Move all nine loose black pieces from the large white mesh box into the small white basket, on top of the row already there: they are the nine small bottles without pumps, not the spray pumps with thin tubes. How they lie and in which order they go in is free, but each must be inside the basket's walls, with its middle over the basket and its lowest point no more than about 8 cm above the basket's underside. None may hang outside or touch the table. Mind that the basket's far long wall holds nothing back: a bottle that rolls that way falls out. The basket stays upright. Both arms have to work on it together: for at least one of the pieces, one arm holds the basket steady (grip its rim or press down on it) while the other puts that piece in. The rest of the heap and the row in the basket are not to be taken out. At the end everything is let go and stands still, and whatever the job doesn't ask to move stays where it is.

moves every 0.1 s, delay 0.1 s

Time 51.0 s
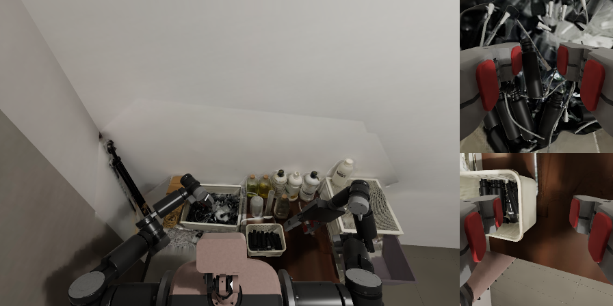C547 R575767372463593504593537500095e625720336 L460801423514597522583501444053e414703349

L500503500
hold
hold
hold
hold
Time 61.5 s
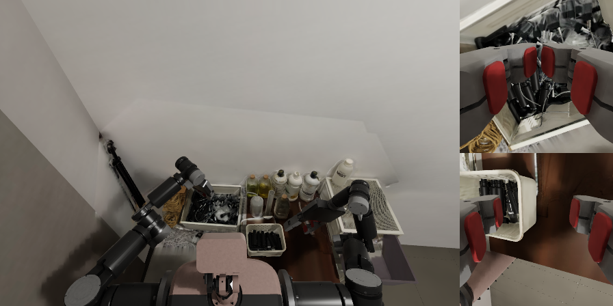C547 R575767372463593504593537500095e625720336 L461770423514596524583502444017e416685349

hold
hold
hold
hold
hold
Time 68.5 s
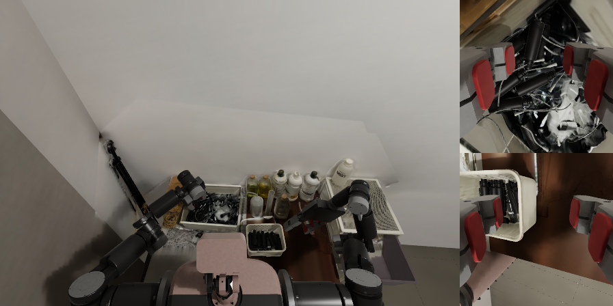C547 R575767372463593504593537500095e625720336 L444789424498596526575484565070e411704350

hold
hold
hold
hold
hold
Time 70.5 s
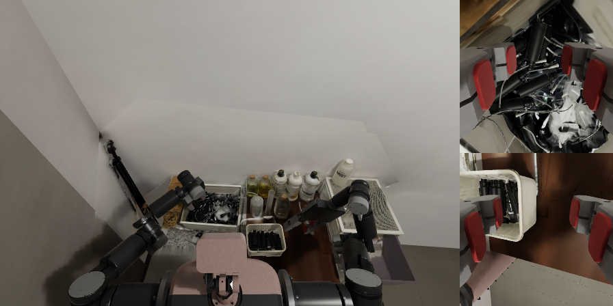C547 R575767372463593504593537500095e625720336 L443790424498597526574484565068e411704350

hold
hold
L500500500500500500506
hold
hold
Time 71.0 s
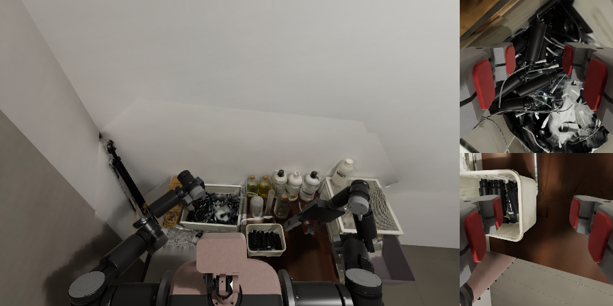C547 R575767372463593504593537500095e625720336 L443789424498597526574484565067e411704350

hold
hold
hold
hold
L500500500500500500506
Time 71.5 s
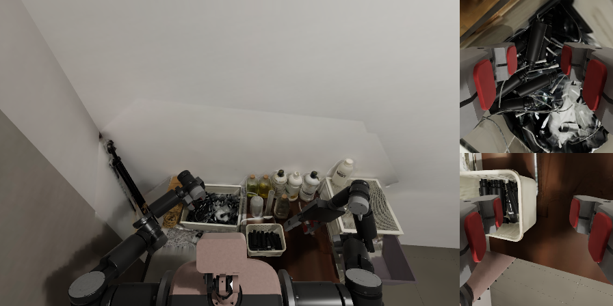C547 R575767372463593504593537500095e625720336 L443789424498597526574484565065e411704350

hold
hold
hold
hold
hold
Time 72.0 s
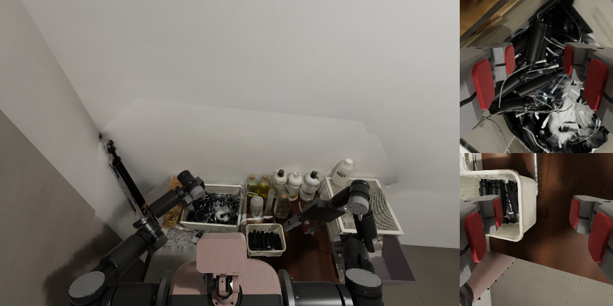C547 R575767372463593504593537500095e625720336 L443789424498597526574484565069e411704350

hold
L500500500500500500505
hold
hold
hold
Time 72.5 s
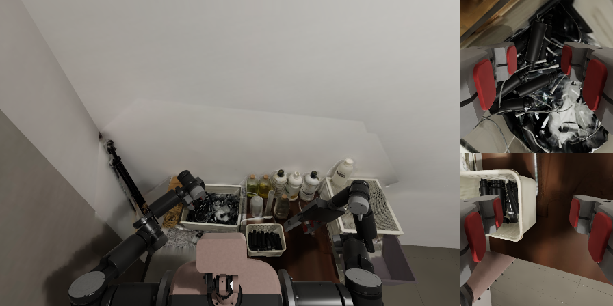C547 R575767372463593504593537500095e625720336 L443789424498597526574484565067e411704350

hold
hold
hold
hold
hold
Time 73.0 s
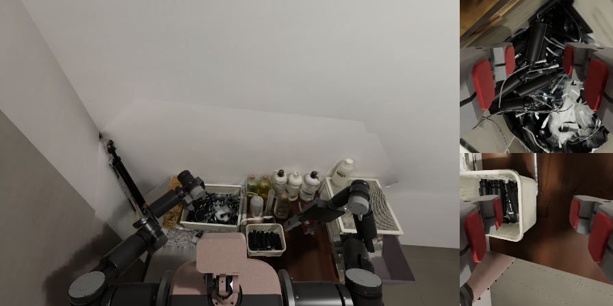C547 R575767372463593504593537500095e625720336 L443789424498597526574484565070e411704350

hold
hold
hold
hold
hold
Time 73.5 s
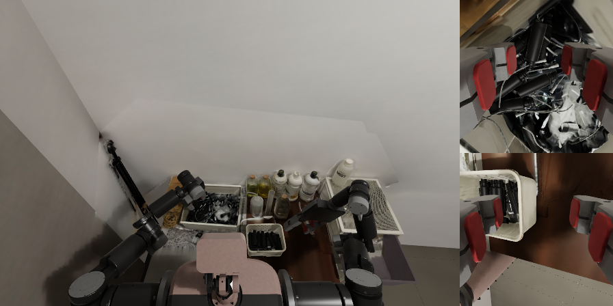C547 R575767372463593504593537500095e625720336 L443789424498597526574484565067e411704350

hold
hold
hold
hold
hold
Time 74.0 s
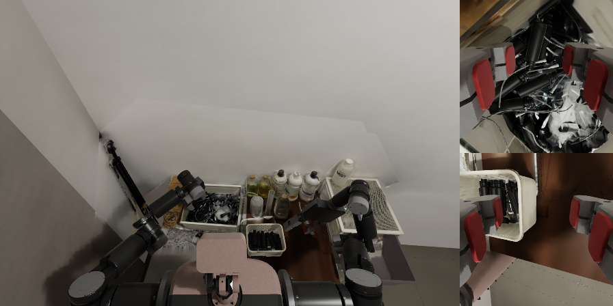C547 R575767372463593504593537500095e625720336 L443789424498597526574484565070e411704350

hold
hold
L499504500499500500473
L498508501498501500468
L497509501497502501500
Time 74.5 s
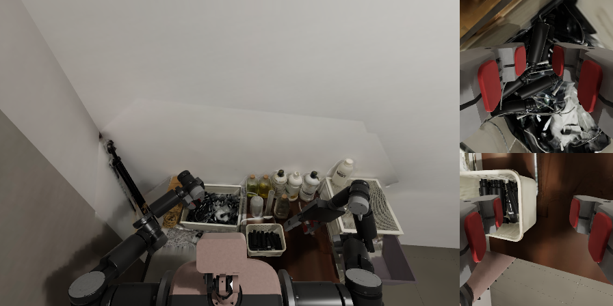C547 R575767372463593504593537500095e625720336 L442791424497597525574485565033e411703350

L497508501497502501510
L498507502498502501500
L498506501
L499506500499500500507
L500509500e503497499
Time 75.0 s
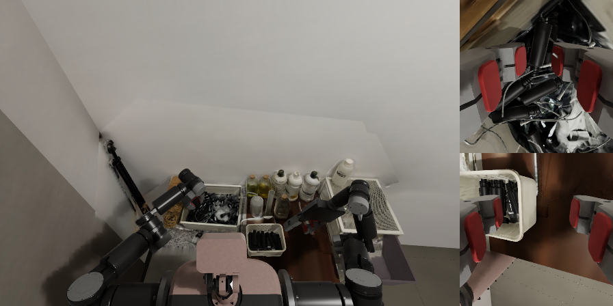C547 R575767372463593504593537500095e625720336 L442795425497598522577488563040e416697349

L500509500
L500509501501500500500
L500509500e487521503
L500510499e487520502
L499509499e490517501
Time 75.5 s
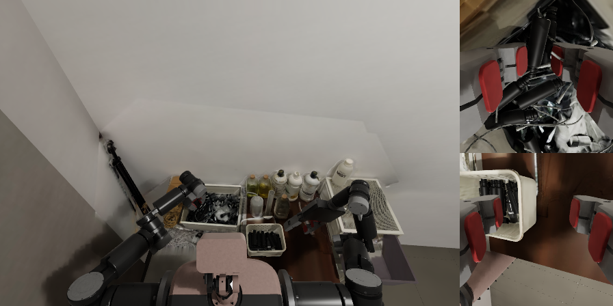C547 R575767372463593504593537500095e625720336 L443799426498597522577487563036e416698349

L499506499501500500505e492512501
L500504500e493510501
L498505499
L500500500
L500500500500500500500
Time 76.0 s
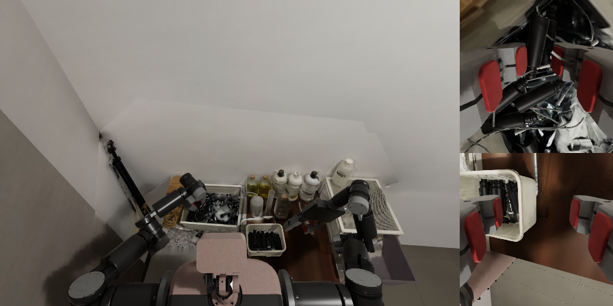C547 R575767372463593504593537500095e625720336 L443800426498597524577486562038e414702350

L504498500
hold
hold
hold
hold
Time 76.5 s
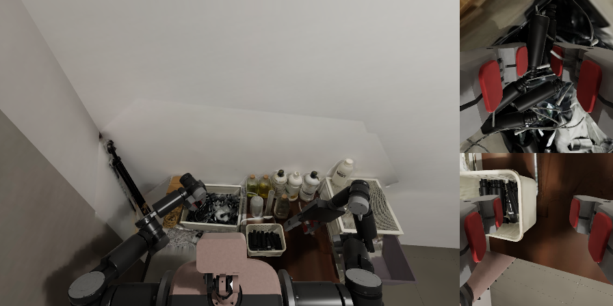C547 R575767372463593504593537500095e625720336 L443800426498597524577486562037e414702350

hold
L499502500500500500494
L500504500500500500494
L500505500500500500494
L500505500500500500494
L500505500
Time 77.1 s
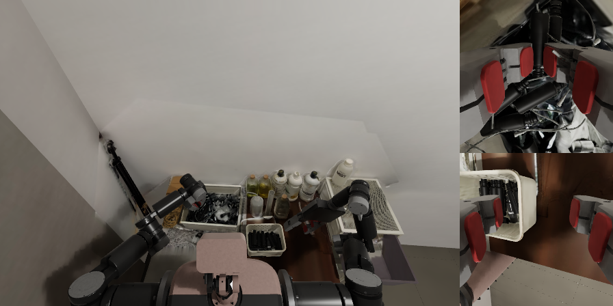C547 R575767372463593504593537500095e625720336 L444801426498597524577486562021e414703349

L500504500
L500504500500500500495
L500500500500500500495
L500500500
L494498497499499501507
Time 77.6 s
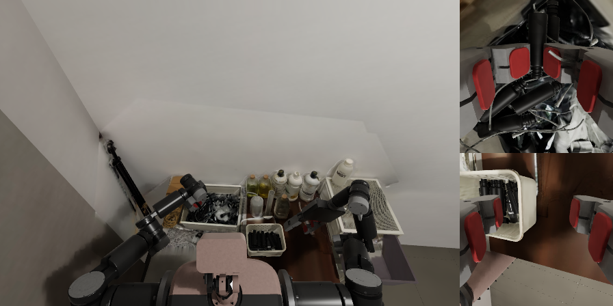C547 R575767372463593504593537500095e625720336 L444802427499597525577485562015e414703349

L497493498
L500496500
hold
Le496505500
Le496505501
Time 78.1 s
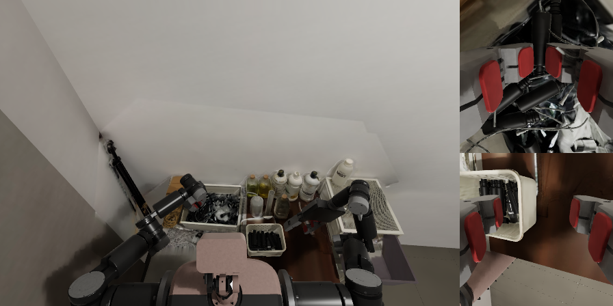C547 R575767372463593504593537500095e625720336 L443802425498597523577487562017e414703349

Le496506500
L500501500e496506500
Le496505500
Le496505500
Le496505500
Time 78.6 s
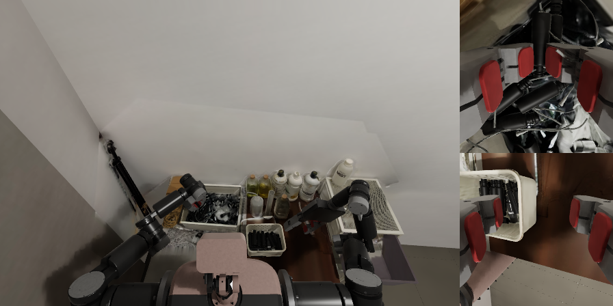C547 R575767372463593504593537500095e625720336 L443801425498597523577487563017e414703349

Le496505500
Le496505500
Le496505500
L502494500e497501501
L504487500e499496501
L506477500501500499500e497495502
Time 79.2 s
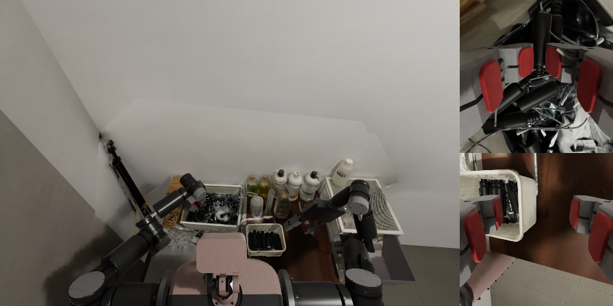C547 R575767372463593504593537500095e625720336 L443800425498597523577487563017e414702349

L506471500e495495502
L507461500502500499500
L500500500500500500500
L500500500
L499493495
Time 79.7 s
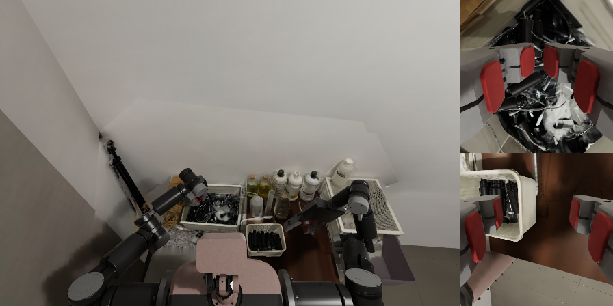C547 R575767372463593504593537500095e625720336 L445790425499597524577486562017e414699350

L502492502
hold
Le497504500
Le497505500
Le497505501
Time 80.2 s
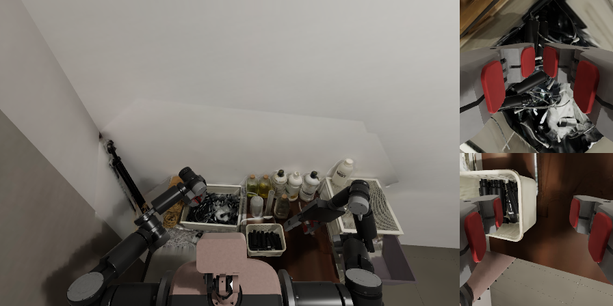C547 R575767372463593504593537500095e625720336 L445788425499597524577486562017e414697350

Le497504501
Le496504501
L504494498501513501511e490508502
L509488495501526502511e485509503
L509487495500530502516
L510485495500530502517
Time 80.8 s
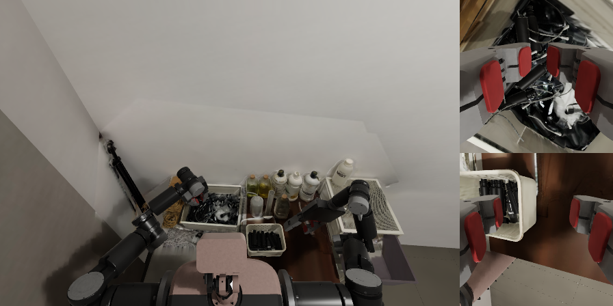C547 R575767372463593504593537500095e625720336 L449785423503597525591487540031e411699351

L509486494500530502516
L510485496500531502514
L509487496500531502517
L508489496500531502512
L507492497500530502516
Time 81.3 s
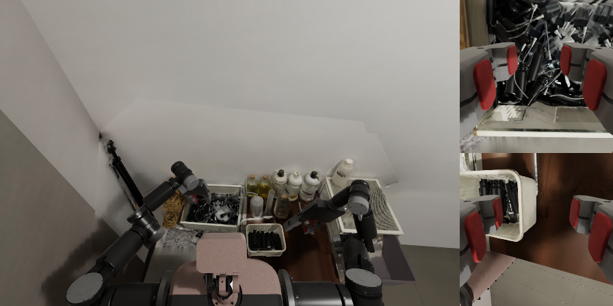C547 R575767372463593504593537500095e625720336 L453779420512597519598492481065e408694351

L507494497500530501514
L507502497501520501506e508491497
L507509496501508500500
L503523497501503500500
L497535498501501500506
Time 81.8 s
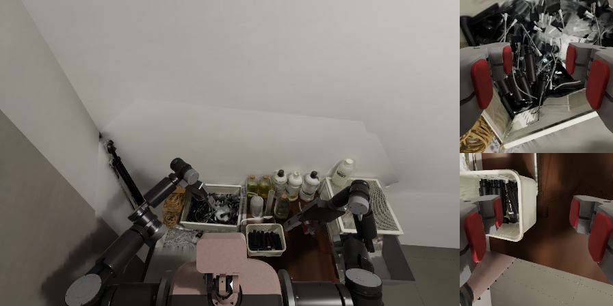C547 R575767372463593504593537500095e625720336 L458779419518597516584494446079e411689351

L496530498
L497522498
L499511499500500500505
L499503500
hold
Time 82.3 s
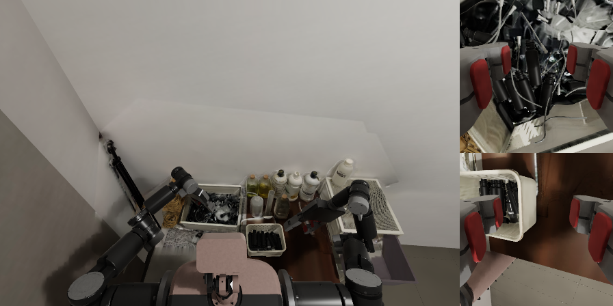C547 R575767372463593504593537500095e625720336 L457790418518597517584494446079e406701351

hold
hold
hold
hold
hold
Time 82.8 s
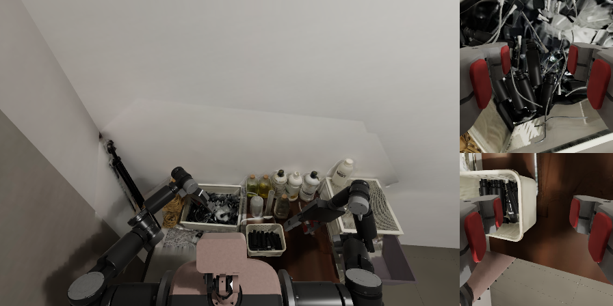C547 R575767372463593504593537500095e625720336 L456790418518597517584494446082e406701351

hold
hold
hold
hold
hold
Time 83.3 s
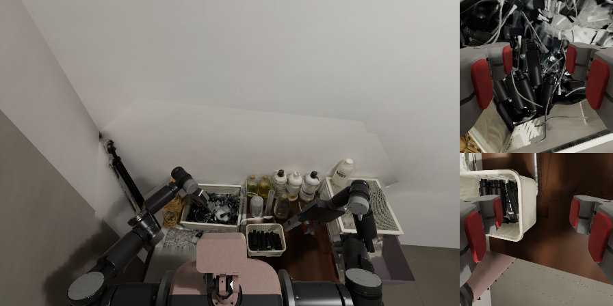C547 R575767372463593504593537500095e625720336 L456790418517597517584494446080e406701351

hold
hold
hold
hold
hold
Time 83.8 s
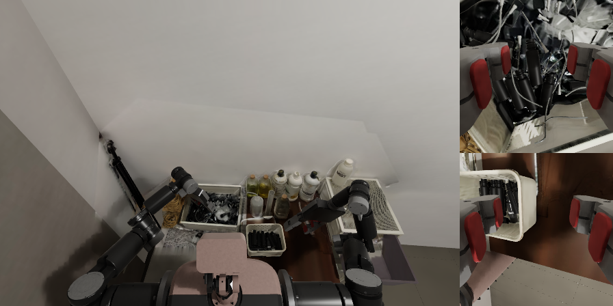C547 R575767372463593504593537500095e625720336 L456790418517597517584494446080e406701351

hold
hold
hold
hold
hold
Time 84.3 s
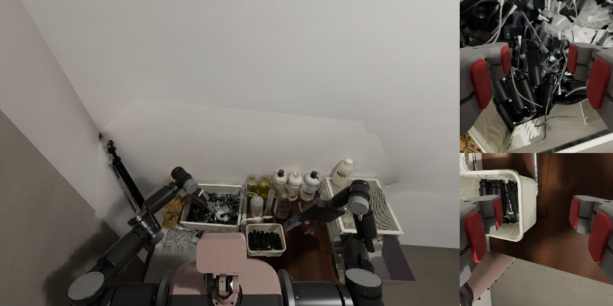C547 R575767372463593504593537500095e625720336 L456790418517597517584494446082e406701351

hold
hold
hold
hold
hold
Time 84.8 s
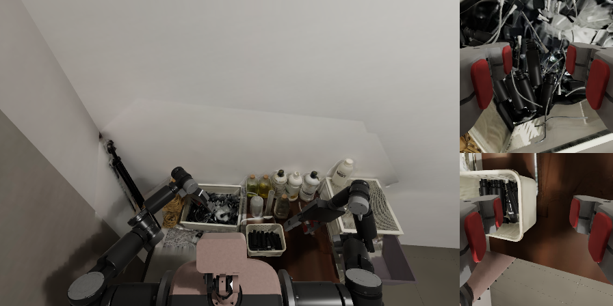C547 R575767372463593504593537500095e625720336 L456790418517597517584494446078e406701351

hold
hold
hold
hold
hold
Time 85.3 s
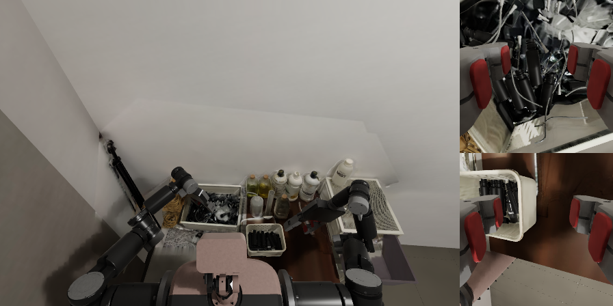C547 R575767372463593504593537500095e625720336 L456790418517597517584494446080e406701351

hold
hold
hold
hold
hold
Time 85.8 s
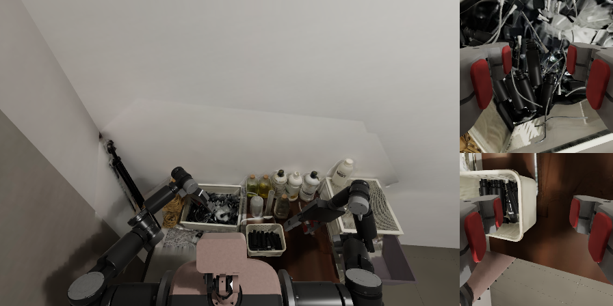C547 R575767372463593504593537500095e625720336 L456790418517597517584494446081e406701351

hold
hold
hold
hold
hold
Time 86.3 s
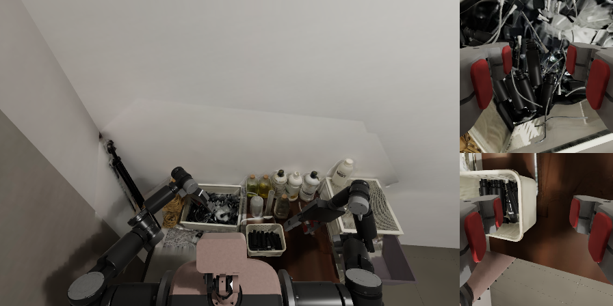C547 R575767372463593504593537500095e625720336 L456790418517597517584494446079e406701351

hold
hold
hold
hold
hold
